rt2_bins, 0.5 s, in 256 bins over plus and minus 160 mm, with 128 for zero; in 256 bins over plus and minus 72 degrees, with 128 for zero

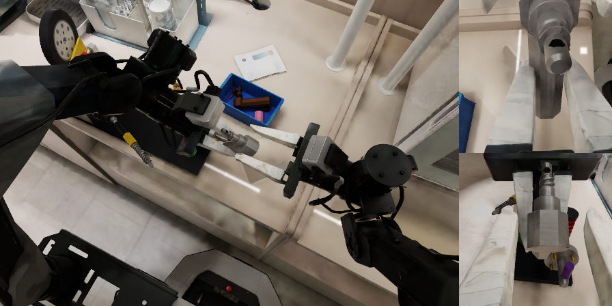R 349 76 238, -3 100 -3, 99 3 17, 42. L 353 107 196, 11 -84 -54, -99 -4 -14, 22. Camera 145 13 695, 35 17 -92, 44 -90 0

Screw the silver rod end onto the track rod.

0 127 120 129 128 128 128 144 128 128 127 128 128 128 255
